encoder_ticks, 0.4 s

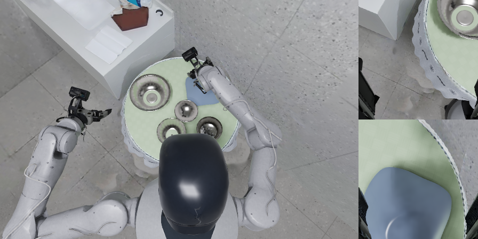R joints -2 -72 19 -65 -34 12 62, 672 -73 114, 66 17 -73, 48 -85 24, 120. L joints -27 15 2 -125 -5 3 -52, 418 374 232, 75 -23 -62, -29 -96 0, 119. Camera 43 14 1142, 32 1 -95, 0 -100 -1
2021,1229,2268,1313,1660,2180,2755,120,1737,2222,2076,623,1986,2087,1452,119

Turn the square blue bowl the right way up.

2026,1204,2262,1347,1656,2169,2748,120,1737,2222,2076,623,1986,2087,1452,120
